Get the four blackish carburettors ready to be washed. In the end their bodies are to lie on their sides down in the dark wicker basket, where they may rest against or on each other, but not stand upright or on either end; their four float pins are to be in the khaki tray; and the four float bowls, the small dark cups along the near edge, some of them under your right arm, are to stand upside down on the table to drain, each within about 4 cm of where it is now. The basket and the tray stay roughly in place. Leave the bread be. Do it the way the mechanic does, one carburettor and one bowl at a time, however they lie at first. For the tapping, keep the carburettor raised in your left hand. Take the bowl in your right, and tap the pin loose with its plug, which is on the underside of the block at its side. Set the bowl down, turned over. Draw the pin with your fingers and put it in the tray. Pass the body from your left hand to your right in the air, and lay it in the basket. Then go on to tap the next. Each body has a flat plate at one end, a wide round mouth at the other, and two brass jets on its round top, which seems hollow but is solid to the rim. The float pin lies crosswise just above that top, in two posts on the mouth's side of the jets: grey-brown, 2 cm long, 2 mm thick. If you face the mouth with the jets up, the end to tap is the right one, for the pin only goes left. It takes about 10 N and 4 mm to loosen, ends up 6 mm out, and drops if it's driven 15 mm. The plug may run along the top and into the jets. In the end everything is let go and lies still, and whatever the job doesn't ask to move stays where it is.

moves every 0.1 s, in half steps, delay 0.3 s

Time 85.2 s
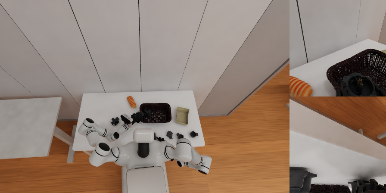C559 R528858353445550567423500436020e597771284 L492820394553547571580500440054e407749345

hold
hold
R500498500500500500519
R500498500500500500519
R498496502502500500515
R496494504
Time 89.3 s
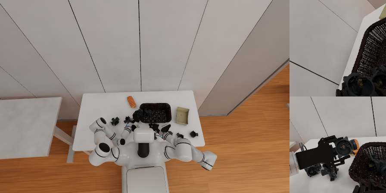C559 R513823376442548565581529551012e603767292 L492819399541533585538579451054e424757350

R473478533505488482500
R477488525503490486500
R481494525501492486500
R481494527501492488500
R485494523500494490500
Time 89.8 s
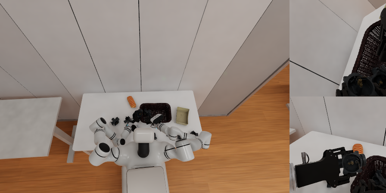C559 R505817387444556561578512561012e603764322 L491819399541533585538579451054e424757350

R493496516500498494500
R493502512
R495508512500500498500
R492508510
R490506510
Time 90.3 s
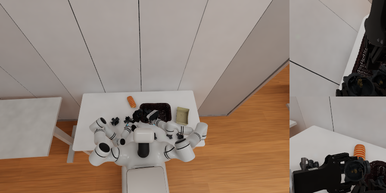C559 R501816392446561558576507565012e599760335 L491819399541533585538579451054e424757350

R490508510500498498500
R492506508
R494502504e494508500
R496502500e496508496
hold
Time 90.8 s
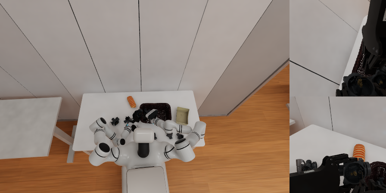C559 R500818394446561558576506565012e597760337 L491819399541533585538579451054e424757350

hold
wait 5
R496506506
R491510512
R490504508
R490502506
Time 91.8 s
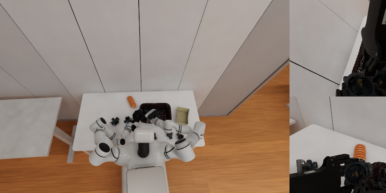C559 R499818395446562557576505565012e596761337 L491819399541533585538579451054e424757350

R490504508
R488506507
R490502504
R492502504
R492502506
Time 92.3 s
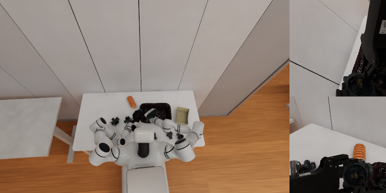C559 R498821397447562558576505565012e594762338 L491819399541533585538579451054e424757350

R492500504502498500489
R496498502502498500489
hold
hold
hold
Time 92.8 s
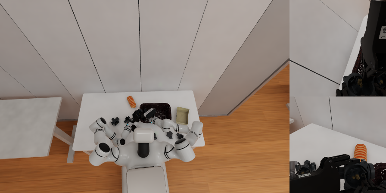C559 R497822398446562557576505565002e593763338 L491819399541533585538579452054e424757350

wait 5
R502502498
R504506494
R517514487
R525520481498502500500
R551520482494508498500 L486492493
R573516487492514496500 L473486483
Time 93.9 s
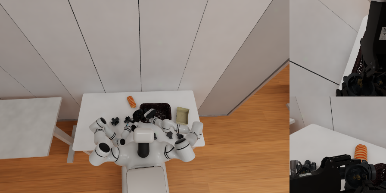C559 R497822397445561558575505566001e594763337 L492819398541533585537579451054e424757350

R552510494494510496500 L479490485
R546506494494510498500 L487488485500504502490
R560502497492514498500 L483484483502506506490
R572504499492516496500 L481482483502506506490
R570502499492514496500 L488484489502512510490
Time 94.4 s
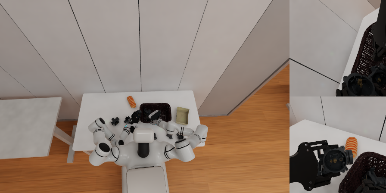C559 R508825395451564559579506560001e600761331 L489818395541533585537579451054e422756349

R572504499492516498500 L490486496503516514490
R570504499494516498500e525484469 L492484500503516514490
R568506497492514496500 L494486500503518514490
R570504497492516498500 L494484502503520516490
R570502499494516498500e521480473 L492486502503518516490
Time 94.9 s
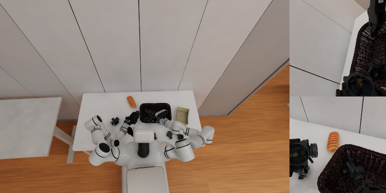C559 R526825396461568561587506549001e607756326 L485814392546537581525582449054e418749351

R568504495494514496500 L494484502505520516490
R568502497494516498500 L494486500505522516490
R566502497494516498500 L494484502505520514490
R568504497494516498500 L494484502505518514490
R570504497494516498500 L494484502505520514490
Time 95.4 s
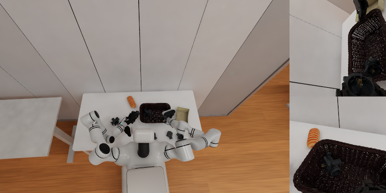C559 R544825396471572563593506536001e613750320 L484812391554542573504586448054e416736354

R570504499494516496500 L492486502505520514490
R570506499494516496500 L490486504507520514490
R572506499496516498500 L492484504507522514490
R568508499496516498500 L492486504505520512490
R566518499496516498500 L490484506509522514490
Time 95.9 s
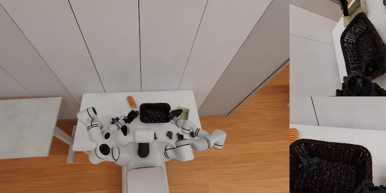C559 R561825397482575563597504523001e617743315 L482809391561546564484587453054e416723355

R566526503496516498500 L488482503511528517490
R544522500496510498500 L492486506508518510490
R534526503496508498500 L490486508510518510490
R540540506496510500500e492528492 L490486500509528514490
R550548508498512498500e490536490 L484482505513532517490
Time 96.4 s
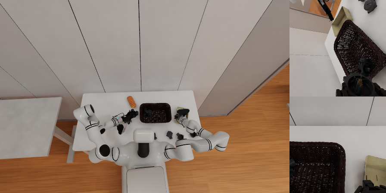C559 R578828398492577563599502510001e618741312 L480805390567550554465586463054e415712353

R548550506498514500500 L486478507513532515490
R542552506496512500500 L486480505513532515490
R538552508498510500500 L488480505515532513490e500478490
R519550513 L488480503516532511490e500486494
R508552510498504500500 L486480505516532509490
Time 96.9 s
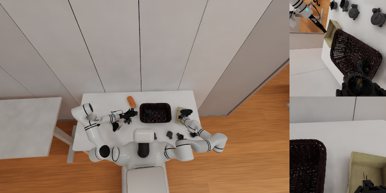C559 R590838401499578562600500501001e616746311 L478802390574555540448583481054e416704351

R498532506 L492488506510520506490
R494528506 L494492504508516504490
R498532510 L496490500508520504490
R496534506 L492490504508518504490
R494522504 L496492502506512502490
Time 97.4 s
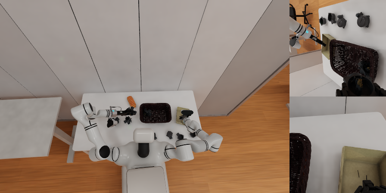C559 R594849404503579562600500496001e613753314 L476798390578557527440580504054e417701350

R494518502 L496494500506514502490
R496516504 L496492500506516502490
R496518504 L494494504506514502490
R496516504 L494494502506512502490
R496514500 L494496502504510502490
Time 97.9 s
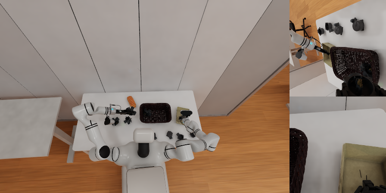C559 R595855406503579562600500496001e610757315 L475796389580558518440578517054e419701351

R496508498 L494494502506514502490
R496504498 L494492502508518502490
R498502498 L496496502506512502490
R498502498
hold
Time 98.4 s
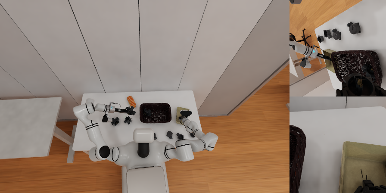C559 R594857407502579562600500496001e609759316 L473794389581558511441575529054e419703352

hold
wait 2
R498502500500500500514
R498500500500500500513
R500500500500500500509
hold
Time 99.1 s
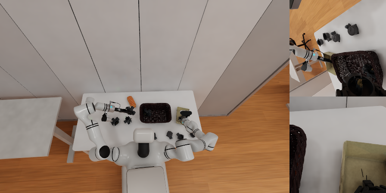C559 R594857406502579561600500496002e609759316 L473794389580559509442574533054e420703352

hold
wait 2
R498472492
R499442484
R499432478500498500500
R497434476500496500500
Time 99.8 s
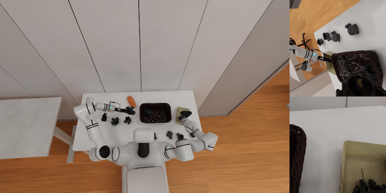C559 R594856406502579561600500496012e609758316 L473793389580559509442574533054e420703352

R493436476
R481440477498490500500 L502502500
R467444479498484502500 L506506500
R461444482500482502500 L510508500
R451450484500480502539 L514508501
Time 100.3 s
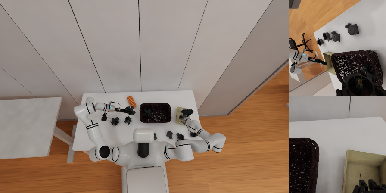C559 R591840401499579562600501500012e616746312 L473794389580559509442574533054e420703352

R445456484500478502539 L516510501
R443458485500476502526 L518510501
R439466487500476502508 L518510499
R434474491502476502500 L518510499
R434478491502478504500e498492510 L518510501
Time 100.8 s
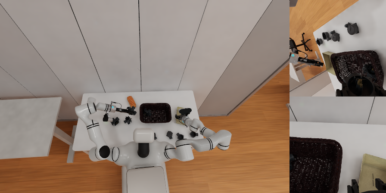C559 R579827397487579560598502518047e619733313 L475796390580559509442574533054e421705353

R432480489502478504500 L518510501
R430478489502478504500 L518510501
R430480489502478504500 L516510501
R432480491504478504500 L518510499
R428482491504476504500 L518510501
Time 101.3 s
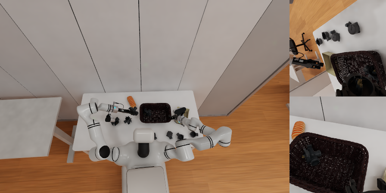C559 R563820394473578557592504538051e619728316 L479798390580559509442574533054e423706354

R430482491504478504500 L518510501
R428480491506478504500 L516510501
R427480487506476506500 L516510501
R429482487506476506500 L516510501
R430482489506478504500 L514508501
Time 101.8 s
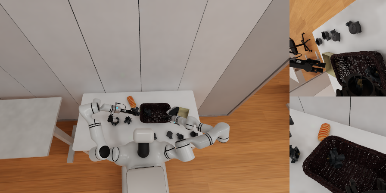C559 R545816392460575553583505556051e617727322 L483801391580559509442574533054e425708355

R426480489506478506500 L512508501
R428480489506478506500 L512506503
R430482489508478506500 L508504500
R430482491508478506500
R432482491508480504500
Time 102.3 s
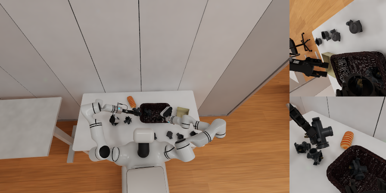C559 R527811389446570547569504572051e615728329 L486803391580559509442574533054e426709356

R438484495508484504500e483520525
R448490496506486504500
R458492498504490504500
R466494499504492502500
R474496499502494502500
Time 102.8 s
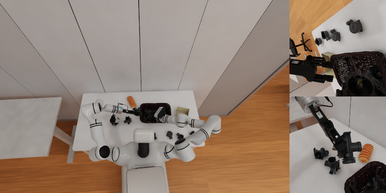C559 R511806387436564541555502583051e611731336 L487804391580559509442574533054e426710356

R480500503502496500500
R482502503
R484502503500498500500
R486502505
R486502505500498502500
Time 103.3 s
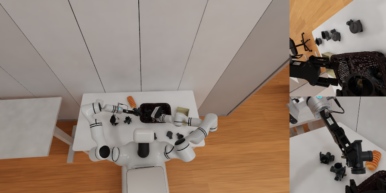C559 R503805387432562539550500587051e607733340 L487804391580559509442574533054e426710356

R486502503
R492502504
R496500502
hold
hold
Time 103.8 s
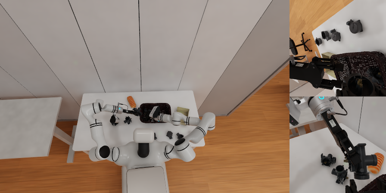C559 R500805388431562538549501587051e605735342 L487804391580559509442574533054e426710356

hold
R492510506
R484516509502500500500
R488512505
R490510504
R490514508
R490512508
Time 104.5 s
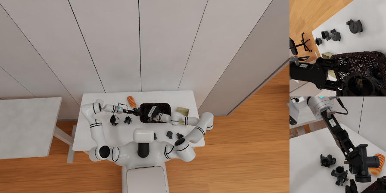C559 R498807389431561538548500587051e603738343 L487804391580559509442574533054e426710356

R490510506
R492508504
R492508504
R492510506
R494508506
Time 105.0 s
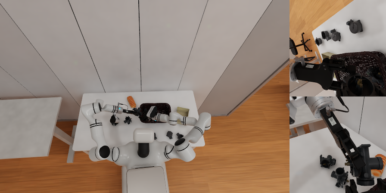C559 R495810390431561539549500587051e601741345 L487804391580559509442574533054e426710356

R496504502500500498460
R498502500500500498460
R498500498500500500462
R500500498500500500466
R500498498500500500466
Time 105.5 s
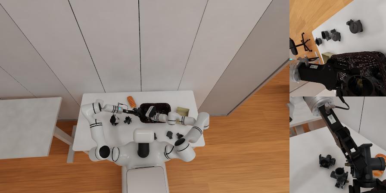C559 R494811391432562539549500587037e599742346 L487804391580559509442574533054e426710356

R500498498500500500466
R498500500
hold
hold
hold
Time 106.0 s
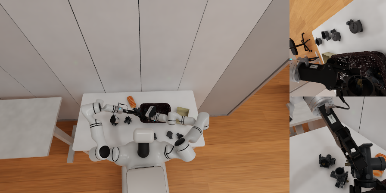C559 R494811391432562539549500587035e599742346 L487804391580559509442574533054e426710356

L500500500498498500514
L500500500498498500509
L500500500500500500507
L496502502
L496502502
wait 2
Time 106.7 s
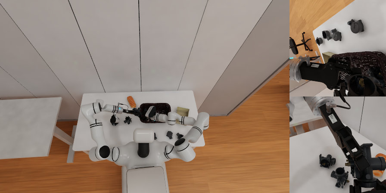C559 R493811391432562539549500587035e599743346 L487803391581558509442575532061e427710356

R514508503 L494500500
R528516503500500498490 L490496500
R538524506497498486490 L486490499
R536518506497494480490 L484488499
R526504511497490472490 L484488499
R522502509496490466490 L484488499
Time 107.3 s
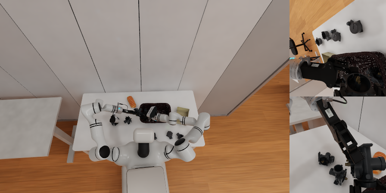C559 R497814391433564538548499587035e599740346 L486803391580559509442575532061e426709356

R519492513498488466490 L484486499
R522496511496486466490 L484486499
R521494515494488466490e439442523 L484486499
R515492517493490468490e459484514 L484488497
R530506507487492469490 L484488499
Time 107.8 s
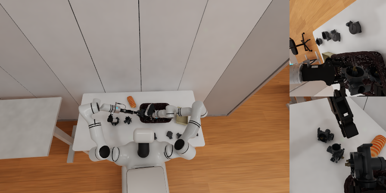C559 R505817391450582528538491592035e588719357 L482800390580559509442575532061e424707355

R544512508487488467490 L484488497
R551514514487488469490 L484490497500498498500
R555518514485488469490e473536515 L484492495
R563522515485490467490e471544515 L482496493500496496500
R566526511483490469490 L482498493500496494500
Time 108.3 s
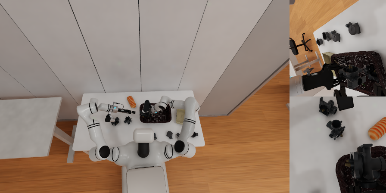C559 R513818395474595516521489597035e576713361 L478798390580559509442575532061e422706354

R562530509485490471490 L482498493500494494500
R550528512487490475490 L484496493500496494500
R532542503489492483490 L484496493498496494500
R518554499494498492490e478556501 L484498493500496494500
R508566494e488562497 L482498493502496496500
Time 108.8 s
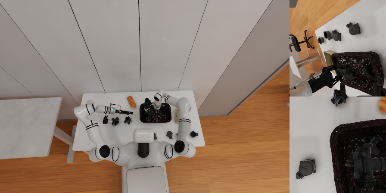C559 R529824400500600503507497600035e567722364 L474797388582556512444577531061e418706352

R508572492 L482498493500494494500
R502566492 L484496493498494494500
R502560494 L484496493498496494500
R504550494 L482496493500496494500
R504542494 L480498493502496496500e473506487
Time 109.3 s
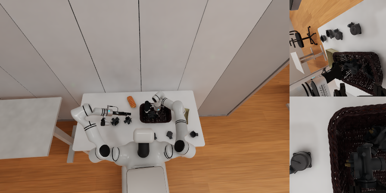C559 R532839401505600500504500600035e560734364 L470797386584552514446579529061e414708351

R502532496 L482498493500496496500
R502526498 L482498493500496494500
R502514498 L482498493500496494500
R502506496 L482498493500496496500
R502502496498502500514 L482498495500496496500
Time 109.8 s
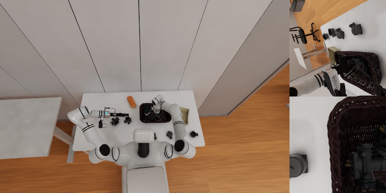C559 R532850400506600500504500600035e556742363 L466797383586548517449582527061e409710349

R502500496498502500512 L482498493500496494500
R502500494498502500510 L482498493500496494500
R502500494e504510496 L482498493500496494500
R500480496e514496503 L482496495500496494500
R500460496 L482498495500496496500
